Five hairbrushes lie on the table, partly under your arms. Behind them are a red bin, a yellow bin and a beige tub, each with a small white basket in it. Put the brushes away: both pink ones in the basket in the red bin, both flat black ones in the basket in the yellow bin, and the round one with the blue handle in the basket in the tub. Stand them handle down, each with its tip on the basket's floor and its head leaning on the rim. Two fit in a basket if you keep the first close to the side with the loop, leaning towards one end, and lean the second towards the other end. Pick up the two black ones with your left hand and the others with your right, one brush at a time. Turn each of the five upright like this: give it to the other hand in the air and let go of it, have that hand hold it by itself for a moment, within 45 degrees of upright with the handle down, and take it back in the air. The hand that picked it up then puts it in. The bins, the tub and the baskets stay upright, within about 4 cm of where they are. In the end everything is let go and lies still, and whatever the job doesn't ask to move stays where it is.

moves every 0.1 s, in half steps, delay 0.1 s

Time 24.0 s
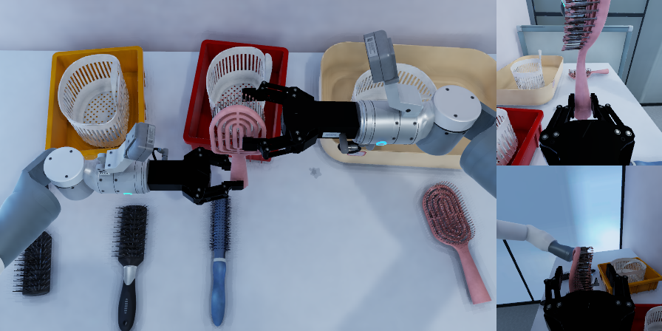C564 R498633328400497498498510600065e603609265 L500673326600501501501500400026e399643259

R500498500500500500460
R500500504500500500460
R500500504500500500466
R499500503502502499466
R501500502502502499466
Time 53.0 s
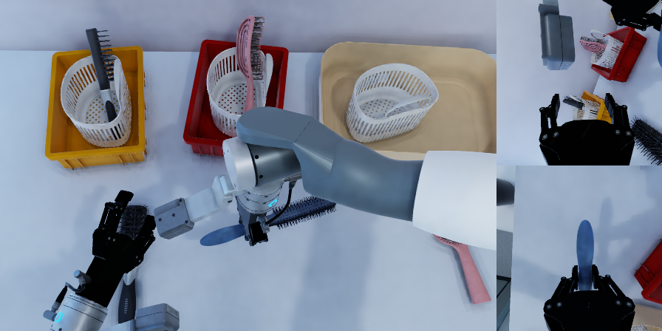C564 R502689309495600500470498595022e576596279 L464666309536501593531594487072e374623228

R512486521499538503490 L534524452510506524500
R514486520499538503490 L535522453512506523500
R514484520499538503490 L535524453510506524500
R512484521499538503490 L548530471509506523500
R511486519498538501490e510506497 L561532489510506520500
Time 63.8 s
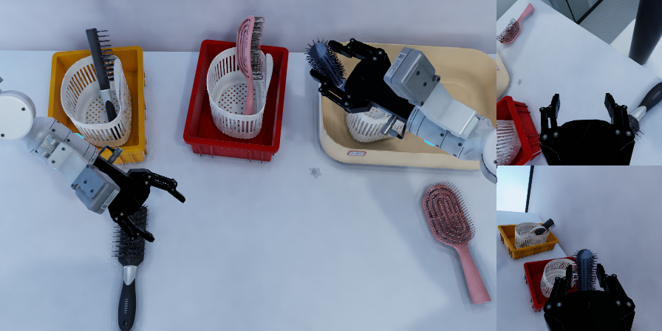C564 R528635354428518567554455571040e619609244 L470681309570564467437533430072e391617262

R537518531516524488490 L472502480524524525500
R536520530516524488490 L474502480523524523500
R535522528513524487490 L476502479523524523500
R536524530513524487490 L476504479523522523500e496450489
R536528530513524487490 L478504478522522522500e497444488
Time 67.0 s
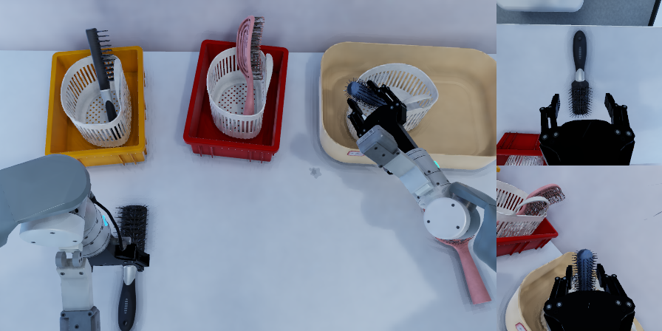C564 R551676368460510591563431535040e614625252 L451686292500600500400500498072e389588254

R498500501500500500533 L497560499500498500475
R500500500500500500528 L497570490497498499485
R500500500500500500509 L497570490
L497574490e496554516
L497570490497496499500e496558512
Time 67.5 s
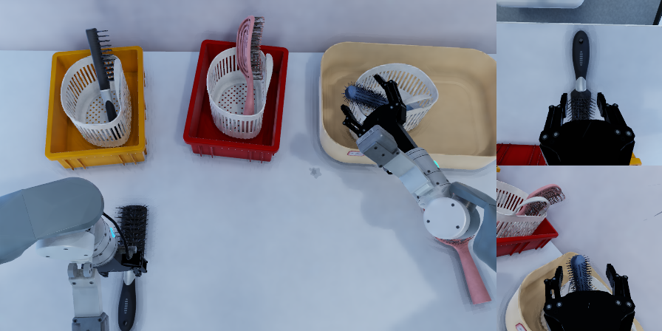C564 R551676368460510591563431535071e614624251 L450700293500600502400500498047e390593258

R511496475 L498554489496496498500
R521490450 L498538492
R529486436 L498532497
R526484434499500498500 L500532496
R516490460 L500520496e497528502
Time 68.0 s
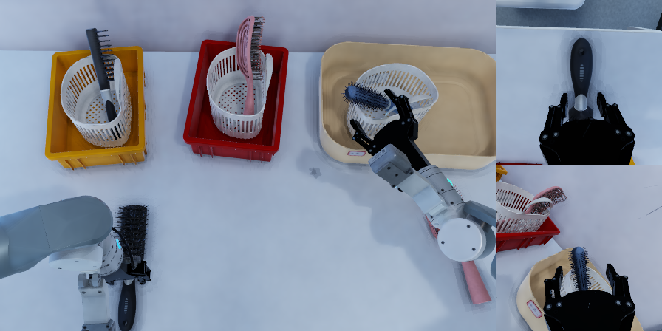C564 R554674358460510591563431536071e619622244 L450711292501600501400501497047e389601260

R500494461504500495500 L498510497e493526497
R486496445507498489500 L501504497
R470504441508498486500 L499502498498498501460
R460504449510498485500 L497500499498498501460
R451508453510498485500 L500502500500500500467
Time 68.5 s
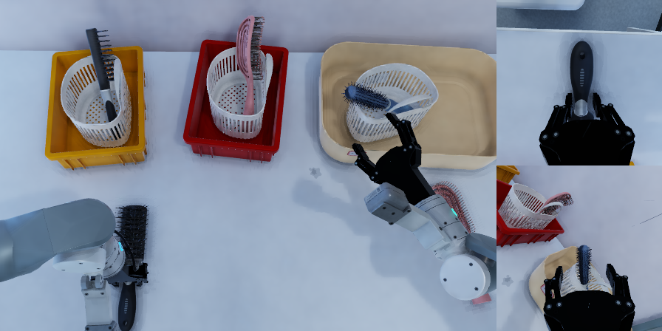C564 R552672346460509591555423532071e622621237 L450713292500600501400500496028e389604260

R451510457509498483500 L500502500500500500478
R448510459509496483500e498518504 L499500498500500500478
R451508461510496485500e496520505 L499500498500500500478
R459508466507498489500 L503470501500496500490
R464506470506498490500 L505440501500492500490
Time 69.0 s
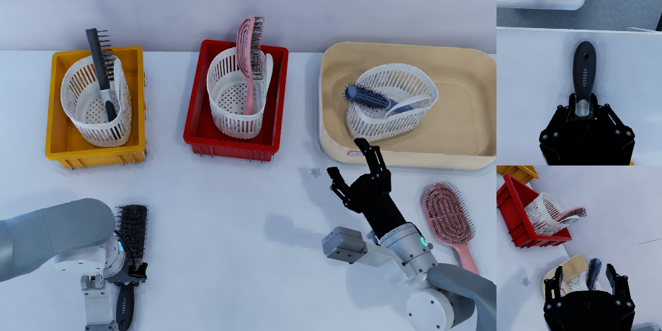C564 R540674336460506591542413525071e621623238 L450712291500600500400500496023e389604260

R469506475506498490500 L508430514502492499490
R466506474506498490500 L514446520504480500490
R460508468507498489500 L522462524504466500490
R457508467509498488500 L526472524503464501490
R459508466506498487500 L524478525503466501490e528472523
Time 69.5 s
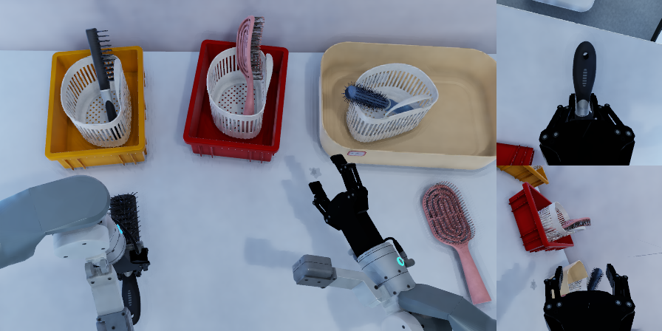C564 R531675329459504591532407518071e619626241 L453700293500600500403500475023e389599259

R460506468506496487500 L526482524502466499490e529468522
R461506470507496489500 L521480527501464502490
R465508472506498490500 L522482524501464502490
R466508471506498490500 L524482525503464501490
R468504473506498490500 L525484522503464501490
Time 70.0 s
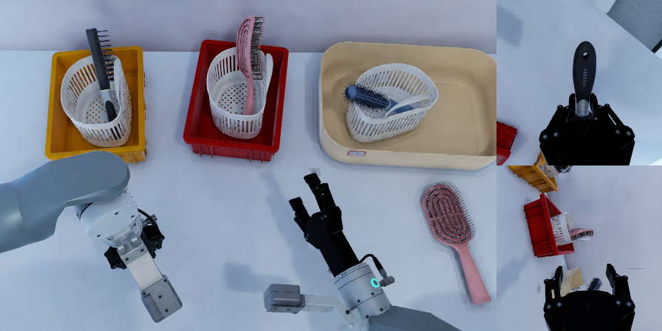C564 R521676321458503591519403512071e616631246 L460695299500600500419500441023e396595265

R469506475506498490500 L526484520501464502490e530478519
R470504476507498491500 L527484519500464500490e533474520
R472506477505498492500e488522507 L523480526504466502490
R473506479505498492500e489520504 L522482524503466501490
R476506479503498493500 L528482523502464499490
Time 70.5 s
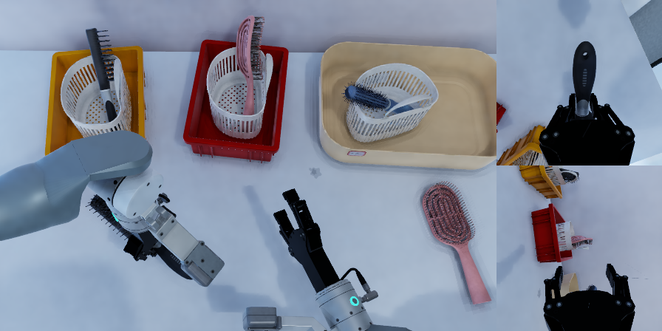C564 R515677316458501591511401507071e612634250 L466692303500600500441500419023e402592269

R477502481503498493500 L527484521500464500490
R478502483503498493500 L527484521501464502490
R479504484503498493500 L527484521503464501490
R481504483503498493500 L528484520502464499490
R482502485504498495500 L527486519500464500490e527496514
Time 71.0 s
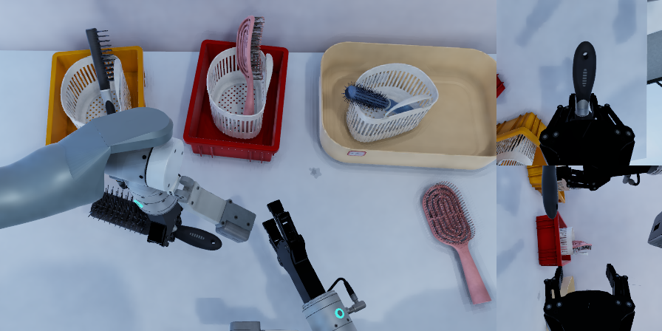C564 R510678312457501590505400503071e609638252 L472688308499600500473500404023e407593272

R483502487502498496500 L527486519500464500490e527496514
R487504489502500496500 L523482523503466501490
R489504490502500496500 L526482524502464499490
R490502492 L527486519500464500490
R494502494501498497500 L527486519500464500490
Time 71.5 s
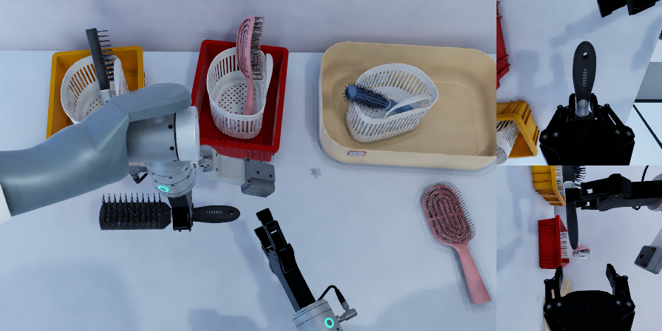C564 R506678309457500590501400501071e607640254 L478684313499600500507500400023e412594276

R495502496 L520492509500480500490e526474505
L507488516504484502490
L512486516503478501490
L510486520504480502490
L505490516504488502490
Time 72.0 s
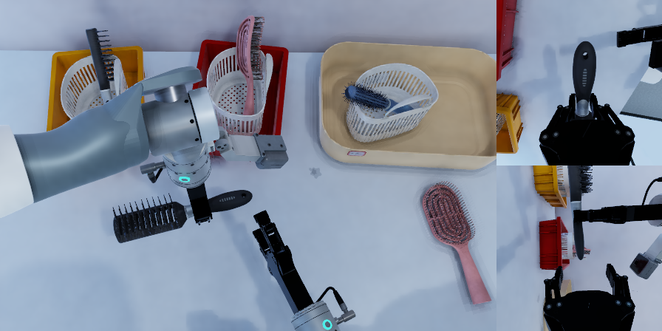C564 R506678309456501590500400501071e606640254 L483682315501600499529499404023e419590277

Re502508492 L503490512502488503490e524472497
Re502508492 L506490510501486502490e527470498
R503502501 L507488516504486502490
L506490515504484502490
L505492509501490502490e523474496
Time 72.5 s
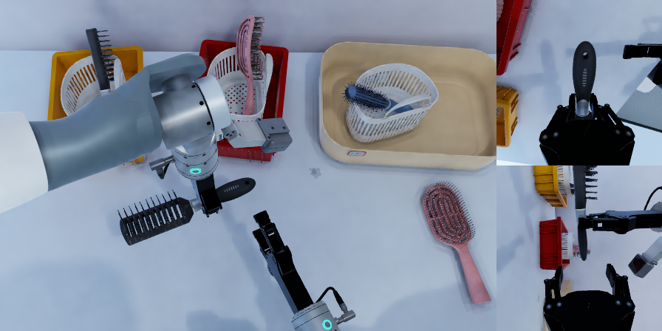C564 R506679309456501590500400501071e607641254 L486681317500600499542499409023e424585277

L500494507e518476494
L497494507
L498496504
L499496503
L499498503
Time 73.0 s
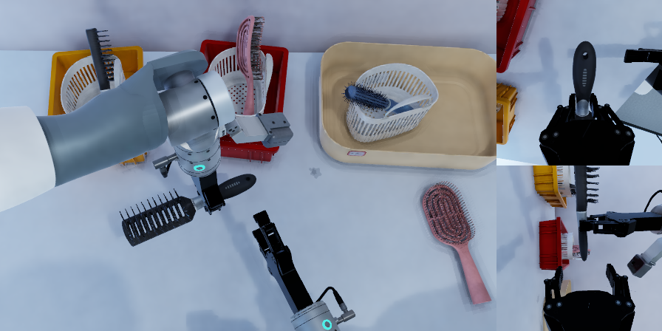C564 R506678309456501590500400501071e607641254 L486680318500600499544499410023e426582277

hold
hold
hold
R486498527502500499479
R471494552503502498479
R471490557506502499487 Le518472491
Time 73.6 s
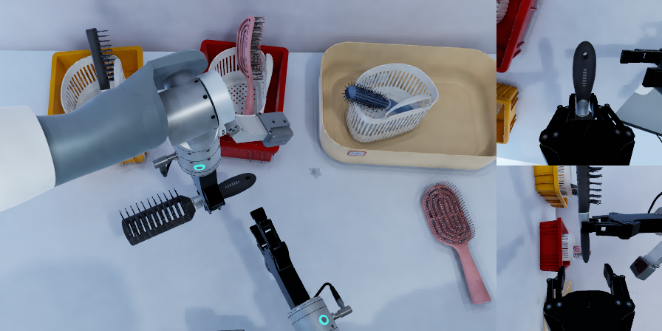C564 R504679312456501590500400501059e605641255 L486680318500600500544500410023e427582277

R470490555 Le526464489
R469494558 L497496502
R475490548
R484494535
R491498520502500499460 Le518476491
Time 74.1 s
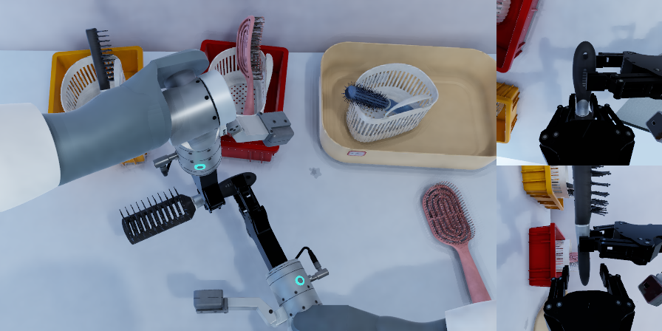C564 R497677325456500590499400499051e598642262 L486680319499600500544500410023e429578275

R498498508502500499460 Le518476491
R499498503502500499462 L498496504
R501498502503500501481
R501498502503500501482e501506495
R498498501502500499482
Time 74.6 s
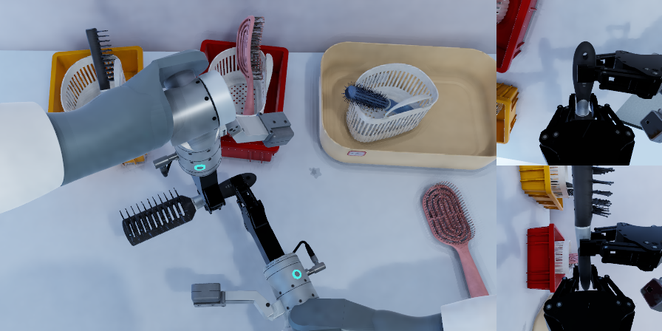C564 R496677326456499590499400498019e597641263 L486680318499600500544500410023e431575274

R500498500500500500482
L500474500500500500540
R500498500497498502490 L500448500500500500540
R501500502490494506490 L501428506503504493540
R498496501485490509490 L502424511505506485522
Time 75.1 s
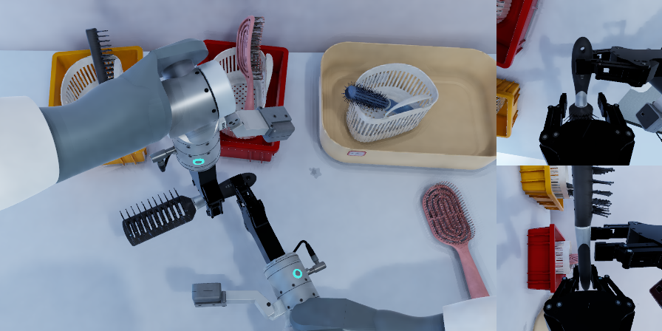C564 R496677326455500589500400500019e598641262 L486673318500600499543499410057e431572272

R501496502483490510490 L501426509505506485509e476458463
R501494502480488514490 L499430510507510477500e460466461
R500496500474484518490 L495432515509514469500
R501494502471482517490 L492434514507514465500
R504492502473482516490 L495436515509514464500
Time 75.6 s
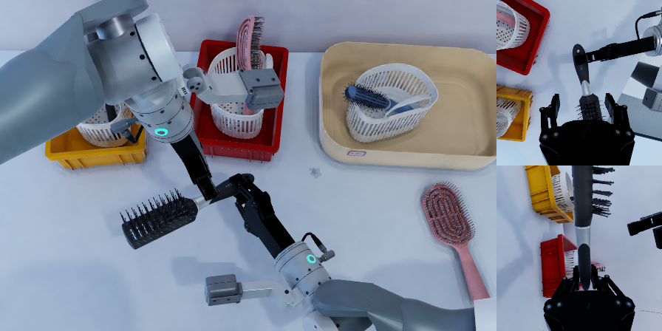C564 R495678326444512582511403522019e605635259 L486656321521598504533496406072e419566264

R505490504474482518490 L495436515509514464500
R503492505474482518490 L494436513509516464500e427534479
R504494507473484516490 L497434514509516464500e431540483
R506494506473484516490 L498438513505514462500
R506492506474482518490e513496483 L497440514506514464500
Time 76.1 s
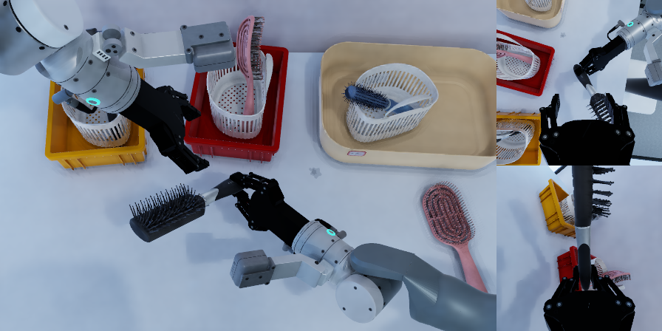C564 R495677325428521566521416550019e611628255 L485639324551586505517496402072e403571258

R506494506477484516490e509500488 L494444513507512468500
R506498506485492509490 L494464510504508479500
R504500502486492508490 L496472509504508484500
R500496500485490509490 L499472505503508482500
R503498505486492508490 L497474507504506484500
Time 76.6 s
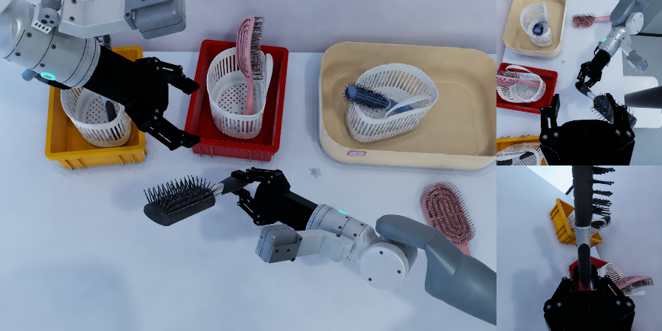C564 R495676326418523553523430567019e612627253 L485628327569572503506498400072e397576256

R502496503488492507490 L499478505503506486500
R501498502493494504490 L501486502500504493500
R501496502491492508490 L499490503500502493500
R499498498483488510490 L501486502501504490500
R501498502483488510490 L498486501501504490500
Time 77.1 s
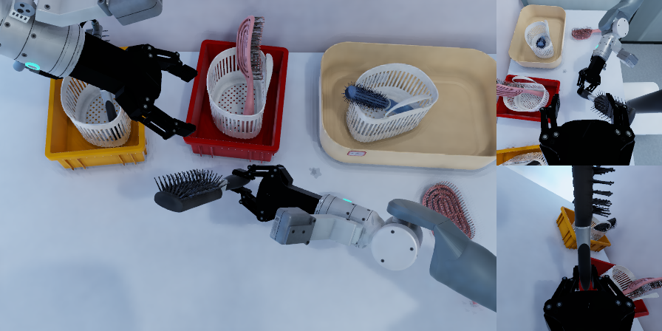C564 R495676326412523542522442578019e611627254 L484623328576565502502500400072e395578256

R501496502479486515490 L500492500
R501496502473484516490
R504498502473482516490
R502496503474482518490
R502500503474482518490
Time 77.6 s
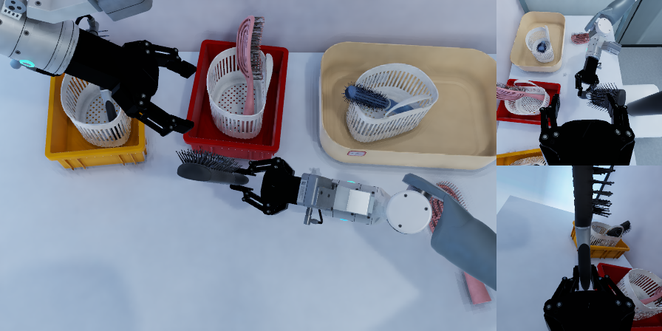C564 R495674325405518525517463591019e608629257 L484622328577563501501501400072e395579256

R501500502473482516490
R502500503473482516490
R502498503474482518490e468536517
R503500501474484518490e467540515
R503502501473484516490
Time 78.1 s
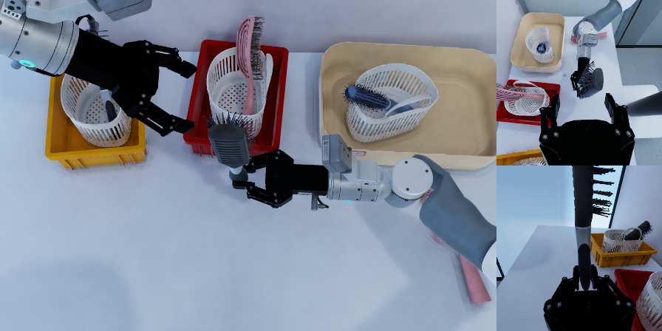C564 R495673325400505505505491599019e601635263 L484622328578563501501501400072e395579256

R501504502486490508490
R500502504
hold
hold
hold
hold
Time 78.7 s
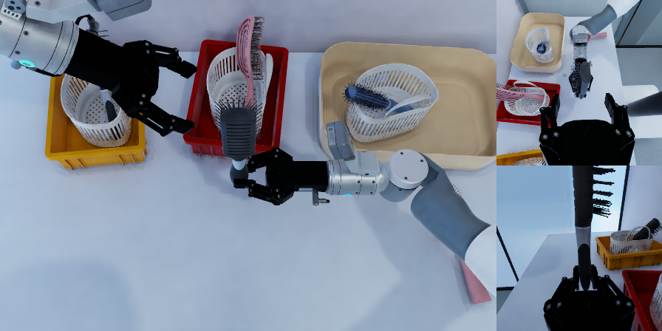C564 R495673326400500499499500600019e597639265 L484622328578563501501501400072e395579256

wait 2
L522520501
L544540504
L546544498
L542538496
L541536499499500498500
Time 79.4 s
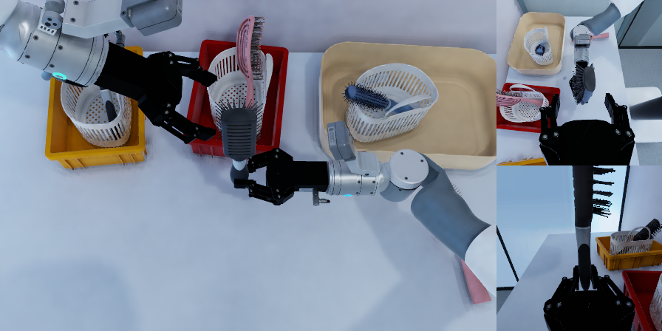C564 R495673326400500499499500600019e597639265 L491628329578563502501501400072e397581259

L537532499
L527526498
L516512500499500503460
L508504498499500503460
L503500501500500500460
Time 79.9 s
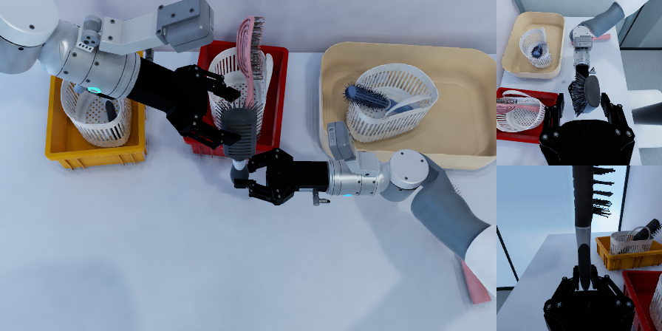C564 R495673326400500499499500600019e597639265 L498634328578562501502500400049e399582262

L501500502500500500460
L501500502500500500463
L501500502500500500463
L501500502500500500463
R528502497499502498540 L492472502502496499490
R559502497497502499540 L484446505503492498490
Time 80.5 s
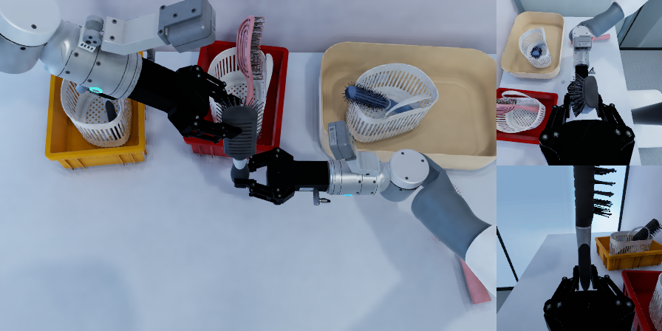C564 R496673326400500499499500600022e598638264 L498633328578562501502499400038e399582262

R575502502497504499540 L479428508507490496490
R573504498492514498527 L466450509509482495490e459508462
R572506492484522496514 L449474512512474493490e442524449
R556508485485518498505 L453488507509478495490
R551508484484522496500 L449492507509476495490
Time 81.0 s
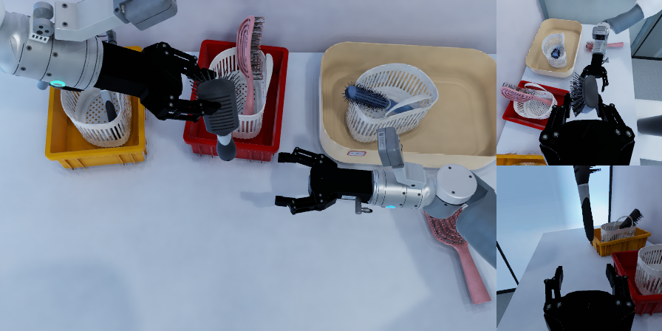C564 R515674324401502511512508599072e610634253 L489623331579558519519506402038e389584252

R554510482478528494500 L438492514514468492490
R558508477476530495500 L427494513513464490490
R557508475476530495500 L429494510513466490490
R557508475475530494500 L430494511513466490490
R558508477475530494500 L430496511513466490490
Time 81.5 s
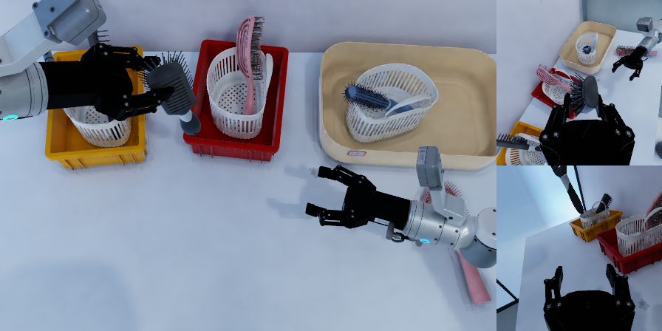C564 R530676321408513537539526588072e621626236 L472622336572548550549515414038e378592237

R557508475476530495500e526472422 L430500511513466490490e469558440
R557508478476532495500e520470425 L430506511513466490490e474560441
R557508478476530495500 L430520511512466488490
R556506476476528495500 L433528509512466488490
R533506485485518498500 L460522503506480494490
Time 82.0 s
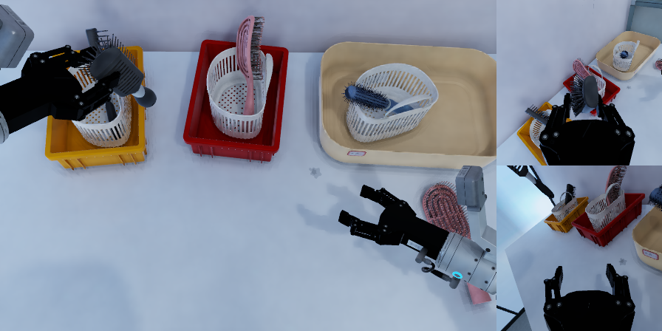C564 R544678316421525556561540569072e626618219 L455622341557536574573519434038e372603225

R532506483486518497500 L462524502506480494490
R547510481481526495500 L444526512512472493490
R535506484486518497500 L460528503504480495490
R538506482484510489500 L460528503504480495490
R557510478477514481500 L446526511511472491490
